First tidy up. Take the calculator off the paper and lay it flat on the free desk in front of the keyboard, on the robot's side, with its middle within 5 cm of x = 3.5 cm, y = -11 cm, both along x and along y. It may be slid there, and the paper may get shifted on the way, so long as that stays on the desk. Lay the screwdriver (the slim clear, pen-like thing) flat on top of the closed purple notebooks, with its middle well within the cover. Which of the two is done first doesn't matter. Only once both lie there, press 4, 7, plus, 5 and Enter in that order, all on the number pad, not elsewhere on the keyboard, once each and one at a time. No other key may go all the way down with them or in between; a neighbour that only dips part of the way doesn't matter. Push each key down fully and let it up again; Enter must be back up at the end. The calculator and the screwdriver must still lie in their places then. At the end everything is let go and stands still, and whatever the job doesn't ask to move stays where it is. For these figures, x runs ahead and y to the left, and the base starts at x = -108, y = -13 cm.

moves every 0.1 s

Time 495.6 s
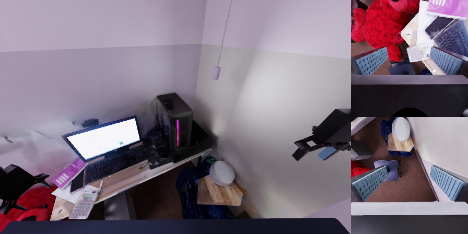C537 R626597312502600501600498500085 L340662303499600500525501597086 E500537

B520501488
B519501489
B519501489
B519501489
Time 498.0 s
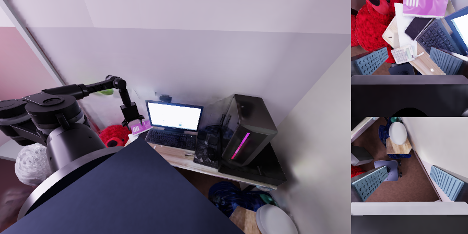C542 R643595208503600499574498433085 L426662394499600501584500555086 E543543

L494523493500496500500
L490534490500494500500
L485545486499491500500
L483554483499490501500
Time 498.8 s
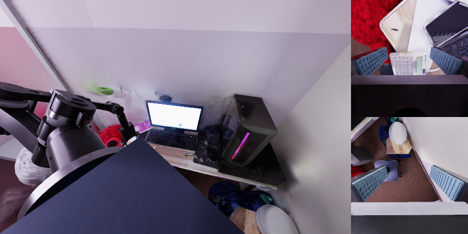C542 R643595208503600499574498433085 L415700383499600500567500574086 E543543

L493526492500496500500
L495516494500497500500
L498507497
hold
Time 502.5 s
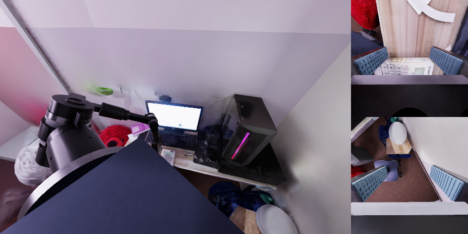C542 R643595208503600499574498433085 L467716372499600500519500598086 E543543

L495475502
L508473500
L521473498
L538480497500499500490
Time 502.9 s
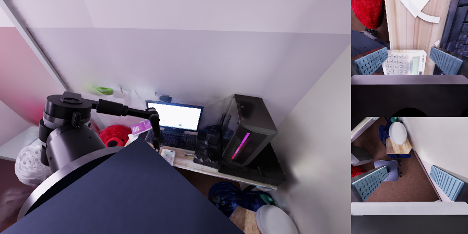C542 R643595208503600499574498433085 L470706372498600500519500598086 E543543

L549488499500498500490
L558495497500498499481
L562500499500496499490
L564501499500496500485
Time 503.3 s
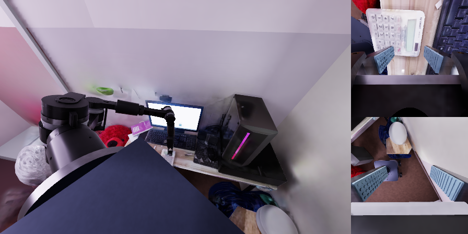C542 R643595208503600499574498433085 L497704372499600500512500599063 E543543

L564501498500497500490
L562500497500497500482
L561500497500497500491
L552501497500498499488
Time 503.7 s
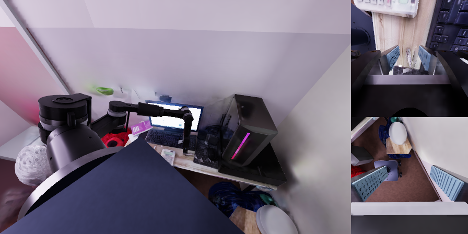C542 R643595208503600499574498433085 L522704373499600500508500600043 E543543

L542501497500498499495
L528500499500498500494
L517499499
L508499498
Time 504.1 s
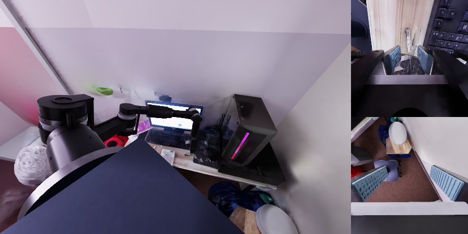C542 R643595208503600499574498433085 L533704373499600500505500600037 E543543

hold
hold
hold
L497504501500498500495
L494508500499496500495
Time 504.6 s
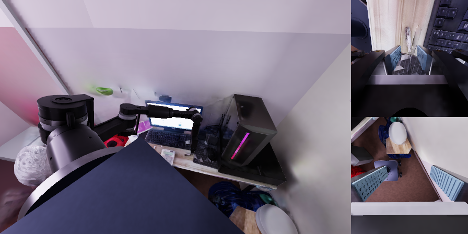C542 R643595208503600499574498433085 L533705372499600500504500600034 E543543

L491512499499495500495
L490516499500494500495
L493516500500497500495
L497515500
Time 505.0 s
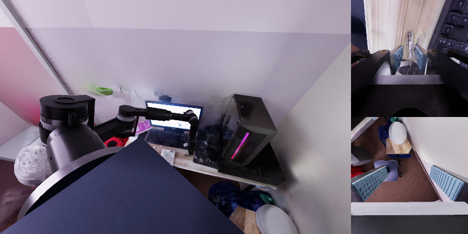C542 R643595208503600499574498433085 L529712372499600499497501600027 E543543

L499513500
L500511499
L501505499500500500495
L500501500500500500495
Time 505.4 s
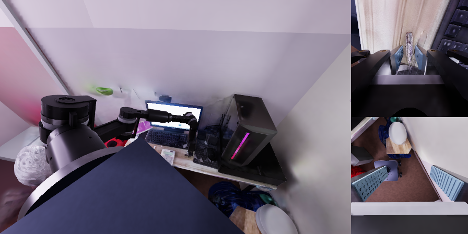C542 R643595208503600499574498433085 L529715372499600499497501600024 E543543

L500500500500500500495
L500500500500500500495
L500500500500500500495
L500499500500500500495
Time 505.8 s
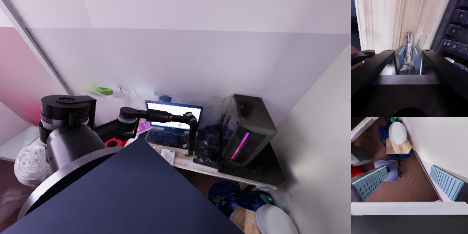C542 R643595208503600499574498433085 L529715372499600499497501600017 E543543

L500499500500500500495
L500500500500500500495
L500500500500500500495
hold
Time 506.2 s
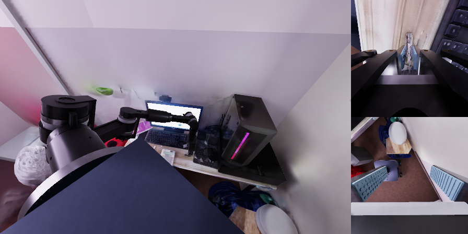C542 R643595208503600499574498433085 L529715372499600499497501600013 E543543

hold
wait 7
L499493500
L499487500
L495474502
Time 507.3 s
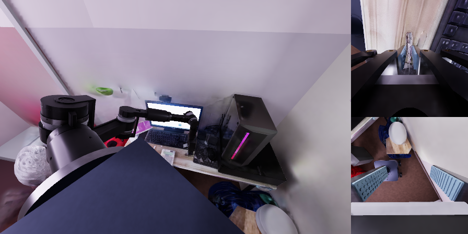C542 R643595208503600499574498433085 L529711372499600499498501600013 E543543

L491462503
L476465508501499500500
L464472513
L450484519501497500500
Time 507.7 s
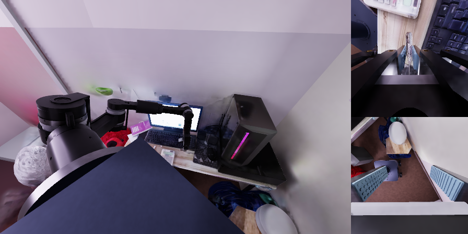C542 R643595208503600499574498433085 L517698375499600500496500600013 E543543

L440494522502496500500
L435498522502496500500
L436498522502497499500
L435497523501497500500
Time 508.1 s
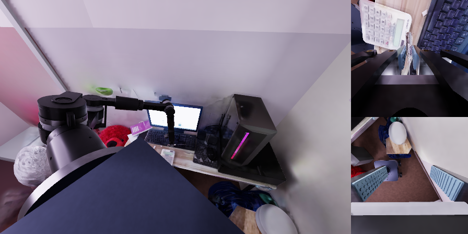C542 R643595208503600499574498433085 L490696384500600503492497600013 E543543

L435497523501496500500
L436498522502496499500
L436498522502496500500
L435497521501496500500
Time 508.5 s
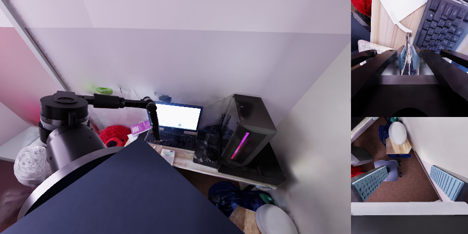C542 R643595208503600499574498433085 L466696392501600505488495599013 E543543

L435497522501496500500
L436498522502496500500
L436498521502496500500
L436498522501496499500
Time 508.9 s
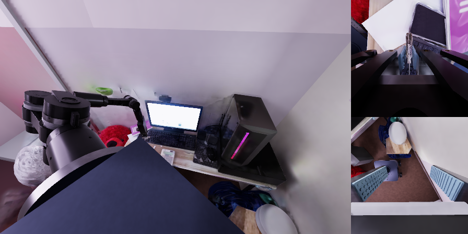C542 R643595208503600499574498433085 L439695400501600507484494599013 E543543

L436497524501496499500
L442499531502495500500
L447501539502495500500
L459505549501497500500
